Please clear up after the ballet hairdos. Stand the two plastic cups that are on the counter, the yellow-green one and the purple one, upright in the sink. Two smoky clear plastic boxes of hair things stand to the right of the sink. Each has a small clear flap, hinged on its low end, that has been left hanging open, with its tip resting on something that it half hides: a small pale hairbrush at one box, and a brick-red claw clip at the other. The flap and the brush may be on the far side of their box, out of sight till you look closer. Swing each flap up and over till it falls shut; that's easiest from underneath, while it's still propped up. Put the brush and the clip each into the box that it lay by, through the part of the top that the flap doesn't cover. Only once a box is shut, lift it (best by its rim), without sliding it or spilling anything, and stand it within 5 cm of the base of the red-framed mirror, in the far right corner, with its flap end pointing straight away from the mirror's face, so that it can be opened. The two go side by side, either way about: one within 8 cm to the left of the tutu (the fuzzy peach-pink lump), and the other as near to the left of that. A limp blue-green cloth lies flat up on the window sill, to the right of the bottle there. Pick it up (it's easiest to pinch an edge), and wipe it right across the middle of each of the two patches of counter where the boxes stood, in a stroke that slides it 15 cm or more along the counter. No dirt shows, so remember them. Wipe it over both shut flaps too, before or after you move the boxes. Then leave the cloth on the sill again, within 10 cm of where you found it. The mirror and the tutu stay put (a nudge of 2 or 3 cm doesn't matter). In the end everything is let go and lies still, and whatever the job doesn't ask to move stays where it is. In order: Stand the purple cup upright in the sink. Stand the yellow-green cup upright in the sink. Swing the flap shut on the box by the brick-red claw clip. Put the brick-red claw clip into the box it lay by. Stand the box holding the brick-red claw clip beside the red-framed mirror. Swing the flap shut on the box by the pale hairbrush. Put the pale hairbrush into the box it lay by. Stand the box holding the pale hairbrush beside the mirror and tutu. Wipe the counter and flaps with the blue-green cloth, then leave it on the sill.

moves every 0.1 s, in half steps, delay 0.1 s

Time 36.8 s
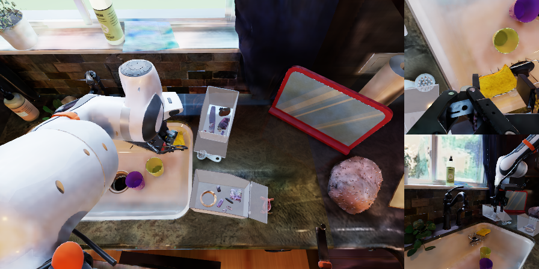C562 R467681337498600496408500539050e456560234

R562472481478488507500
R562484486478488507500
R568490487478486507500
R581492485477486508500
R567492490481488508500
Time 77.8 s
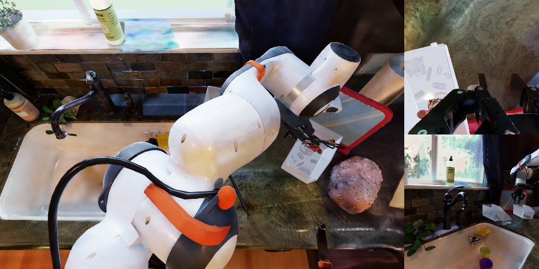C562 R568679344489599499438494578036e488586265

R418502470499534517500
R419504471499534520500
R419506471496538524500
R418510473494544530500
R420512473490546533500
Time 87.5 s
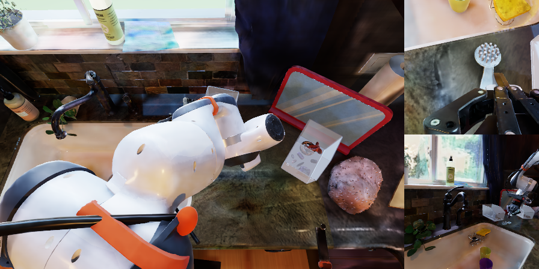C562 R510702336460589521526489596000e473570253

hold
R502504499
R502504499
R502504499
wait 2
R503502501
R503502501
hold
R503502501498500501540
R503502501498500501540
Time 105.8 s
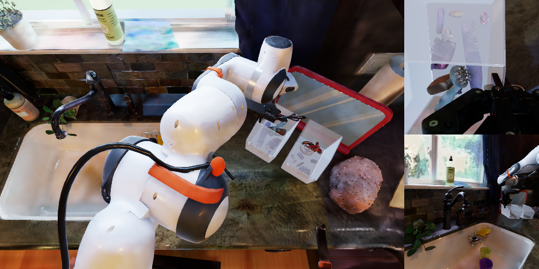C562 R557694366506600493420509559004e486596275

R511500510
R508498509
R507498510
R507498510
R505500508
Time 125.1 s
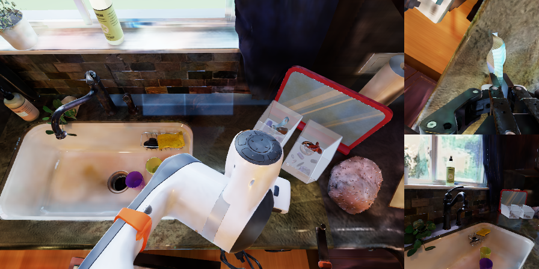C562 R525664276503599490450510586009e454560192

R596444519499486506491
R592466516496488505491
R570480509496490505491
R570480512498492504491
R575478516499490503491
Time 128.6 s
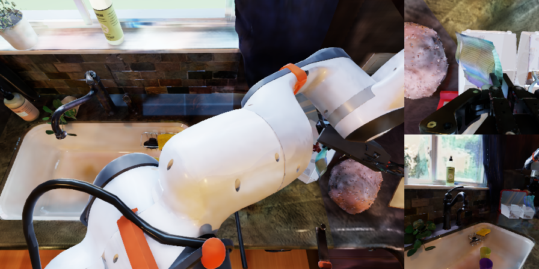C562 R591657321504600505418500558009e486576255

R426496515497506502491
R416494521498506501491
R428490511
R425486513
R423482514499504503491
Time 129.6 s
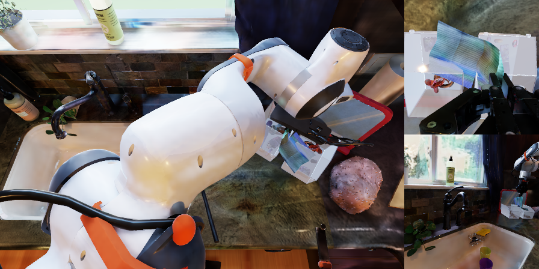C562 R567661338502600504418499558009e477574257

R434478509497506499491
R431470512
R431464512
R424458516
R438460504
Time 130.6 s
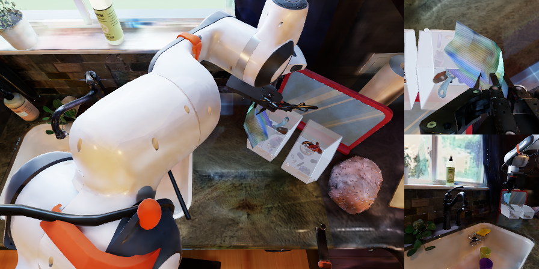C562 R540653358501600505418498558009e470571257

R465440494493506500491
R497464473493506500491
R510476465493506500491
R509478463493506500491
R506478465493506500491
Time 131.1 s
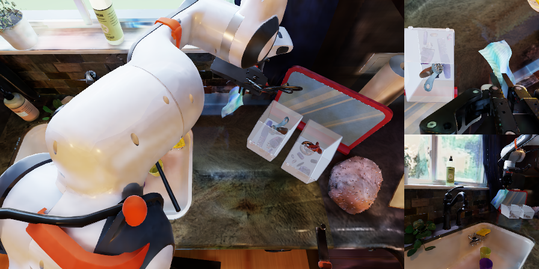C562 R533646362501600505418498558009e468571257

R503478472494506499491
R500482481
R496488491
R496496498
R496504501
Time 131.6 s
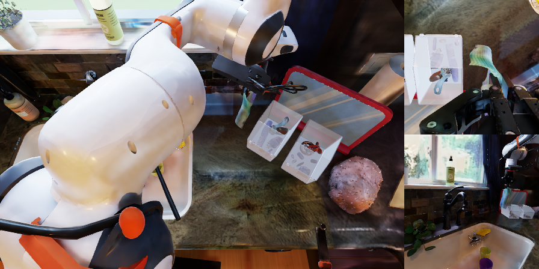C562 R534643358502600503420500560009e468570255

R497508502
R498508501
R500506500
R502506499
R503504501
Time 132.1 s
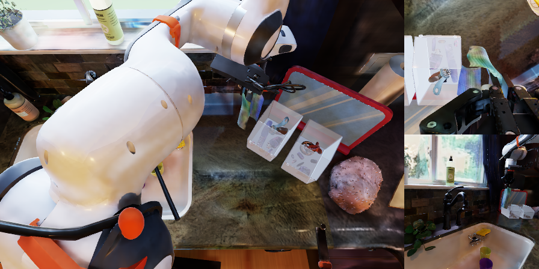C562 R533643358502600502420500560009e468570255

R503504501
R504502502
R502502503
R502500503
R502500503
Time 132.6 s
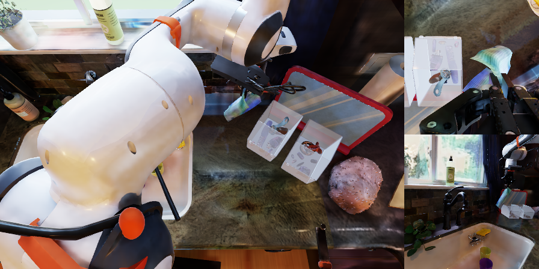C562 R533643358502600502420500560009e468570255

R502500503
R502500503
R502500503
R502500503
hold
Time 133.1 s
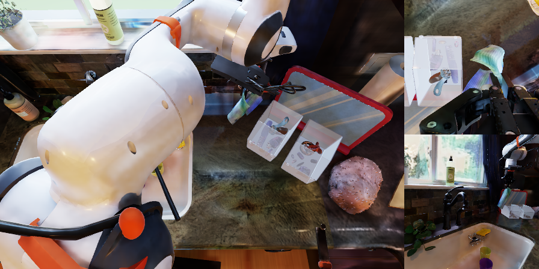C562 R533643358502600502420500560009e468570255

hold
hold
hold
hold
hold
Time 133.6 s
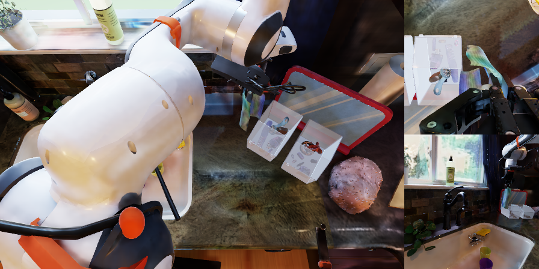C562 R534643359502600503420500560009e468570255

hold
hold
hold
hold
hold
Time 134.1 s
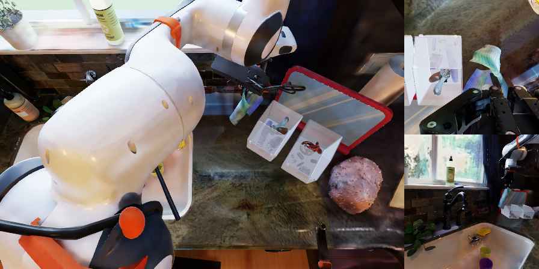C562 R534643359502600503420500560009e468570255

hold
hold
hold
hold
hold
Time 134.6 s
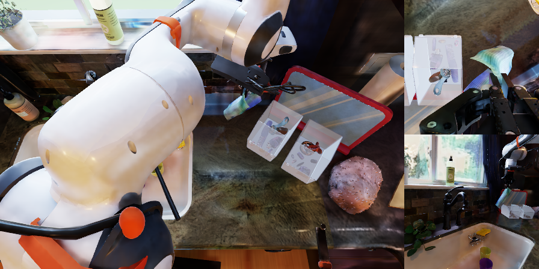C562 R534643359502600503420500560009e468570255

hold
hold
hold
hold
hold
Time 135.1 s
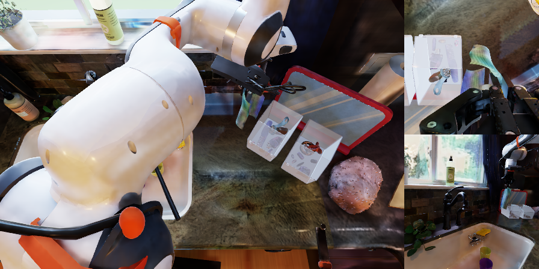C562 R534643359502600503420500560009e468570255

hold
hold
hold
hold
hold
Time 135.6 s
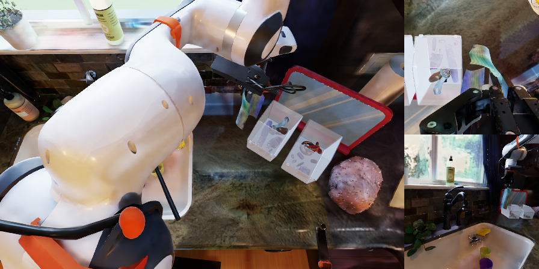C562 R534643359502600503420500560009e468570255

hold
hold
hold
hold
hold
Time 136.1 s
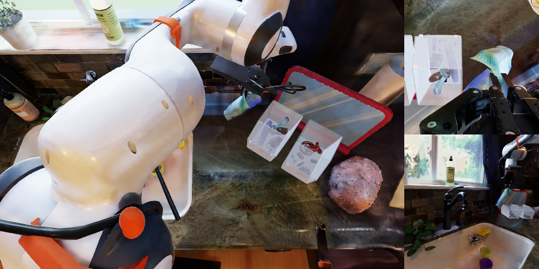C562 R534643359502600503420500560009e468570255

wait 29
R470482512503492501491
R440464522504484499491
R406442535506474498491
R380426540509468499491
R369416538508466497491
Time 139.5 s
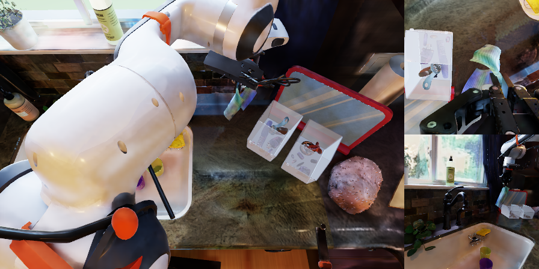C562 R526639363502600506415498553009e466569254

R370414532505466497491
R376416526504464495491
R382420524503464493491
R384422523503464493491
R385422525503466493491
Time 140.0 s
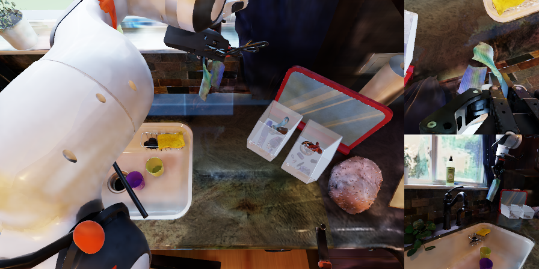C562 R501624373500599514406495533009e461566251

R386422527503466493491
R387422528503466491491
R388422530503466491491
R388422533503466491491
R402434533503470491491
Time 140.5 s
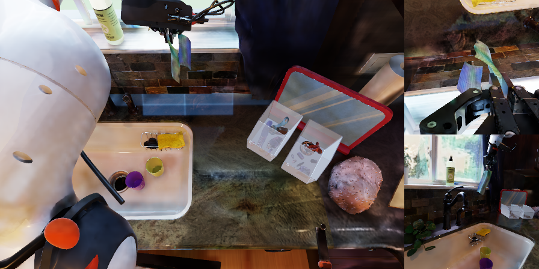C562 R477609380497598520401494510009e457566251

R417446537503472491491
R429458537503476491491
R455474530500484493491
R454478532503484493491
R447478539506482494491
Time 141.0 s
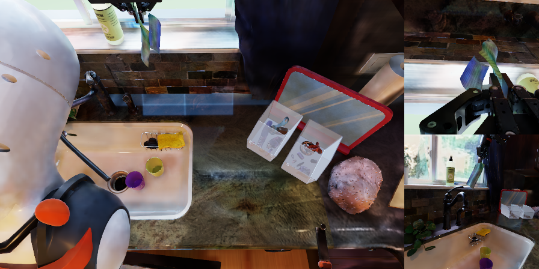C562 R460599386495597525400497494009e454568255

R435474547509480496491
R447480537505484497491
R445488548512484500491
R445496558514482500491
R439500571518480502491
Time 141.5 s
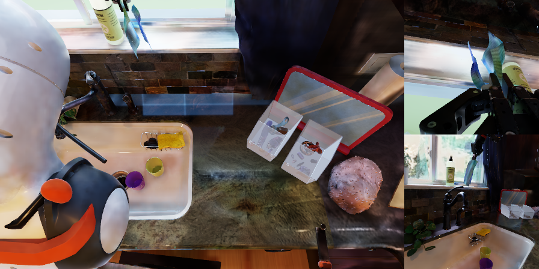C562 R450595393493595530402499482009e452571260

R452500558516486502491
R472516566517484503491
R489528574519482504491
R499532572519482504491
R528544558511486502491
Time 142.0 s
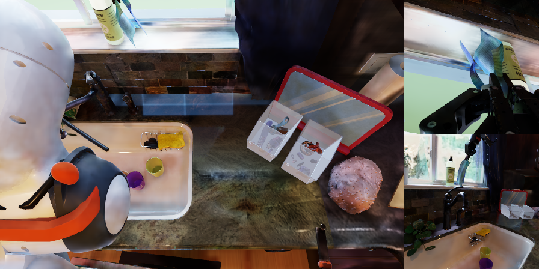C562 R444597405487591539404499471009e451574264

R549550542506490501491
R566552531503492501491
R549538520501494502491
R545542518
R544548519498496501491
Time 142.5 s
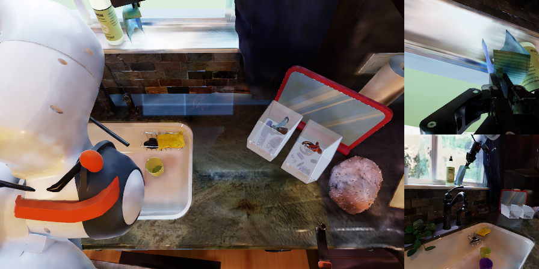C562 R454606412485590541406500466009e455578268

R550558522497496499491
R538548518
R540552521497498499491
R540556521
R547562524497498499491
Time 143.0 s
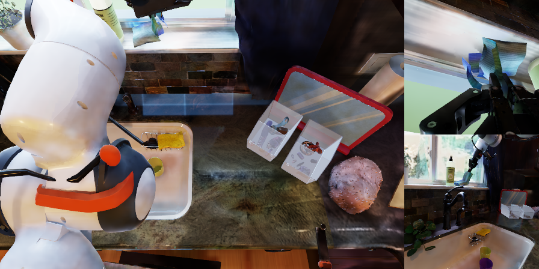C562 R464616414485591539406500465009e458581271

R536548522
R533556521497498499491
R530564521
R530570521496498498491
R524558518
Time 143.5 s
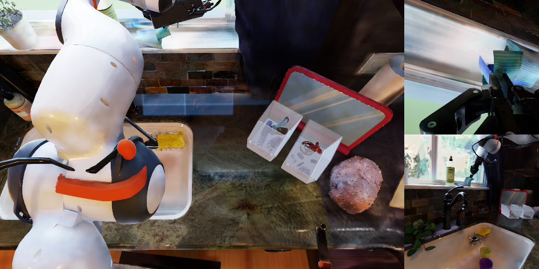C562 R472627416486592536406500465009e460585275

R520552516
R516542513498498501491
R512536511
R509532511498500501491
R507532510
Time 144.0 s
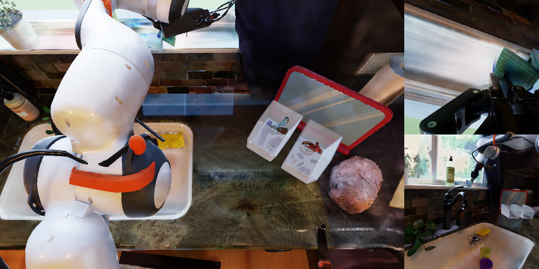C562 R477635417487593534406500465009e462588277

R501534509
R498536508
R497538507
R496542505496496501491
R493542504
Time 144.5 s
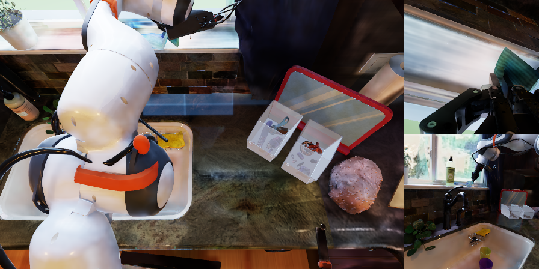C562 R480637418488593535406500466009e463589278

R489538505
R484532505
R488516503
R492504503
R495502503
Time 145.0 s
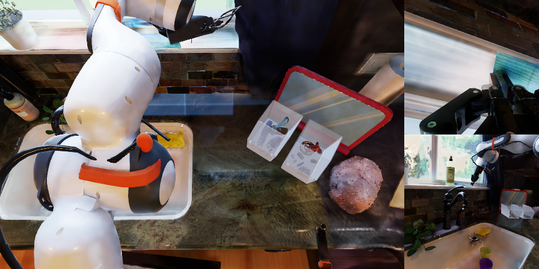C562 R479642419487593533407499464009e463591279

R495502503
R497502502
hold
hold
hold
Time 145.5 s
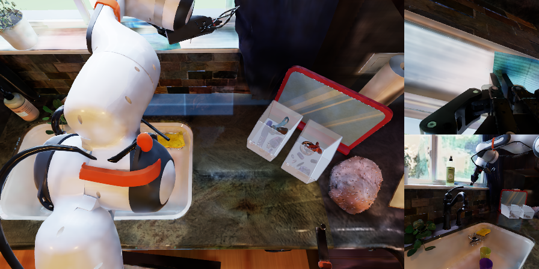C562 R478642419486593533407499464009e463591279

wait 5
R502500499499500498540
R502500499499500498540
R502500499499502498540
R502500499499502498531
R501500497500502500522
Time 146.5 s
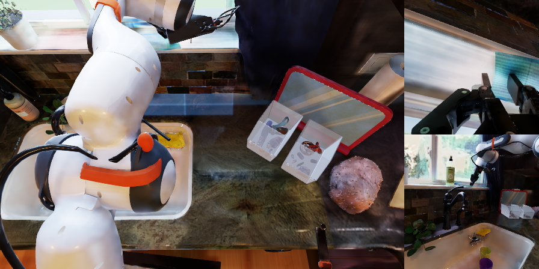C562 R478642419486593533407499464032e463591280

R499500498500502500513
R505470490
R512438478
R500408452500510500500
R486388428498520501500
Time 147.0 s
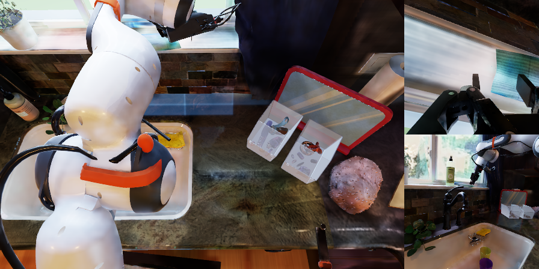C562 R479639419487593534407500464050e463590278

R461390404497530502500
R441402383496536501500
R430418371494538502500
R430430367495538503500
R454460396497528502500
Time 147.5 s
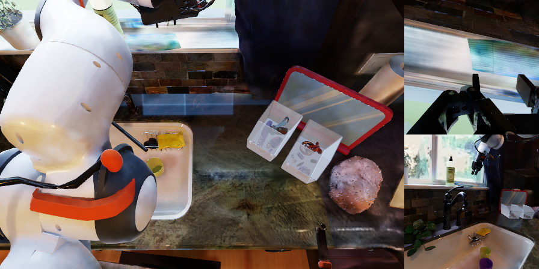C562 R472618407494593536402501481050e458577267

R480488425499518503500
R500510452499510503500
R510520472501506502500
R510520482
R505512485
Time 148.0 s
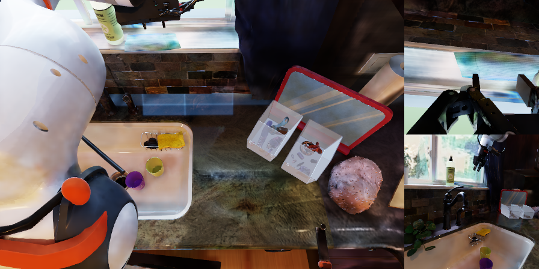C562 R467613398496594535401500490050e456569256

R499510484
R496508483
R497510488
R498510494
R500508500
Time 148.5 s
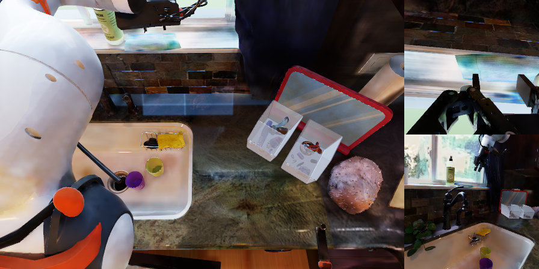C562 R467614396497593536400500491050e455567254

R501504504
R501500504
R500498507
R500498507
R500498507
R500498507
R500498507
R500498507
R502498506
R501500504
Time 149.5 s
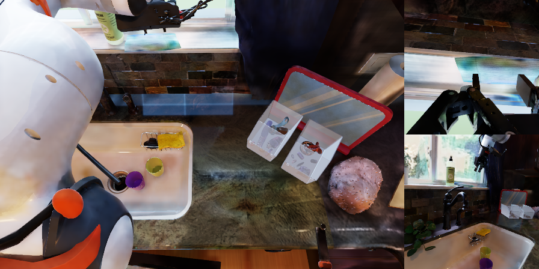C562 R467614396496593536400500491050e455567253

R501500504
hold
hold
hold
hold
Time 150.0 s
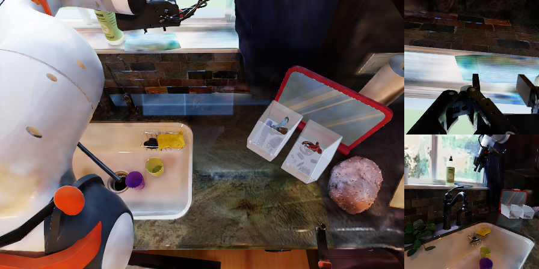C562 R467614397497593536400500491050e455568254

hold
hold
hold
hold
hold
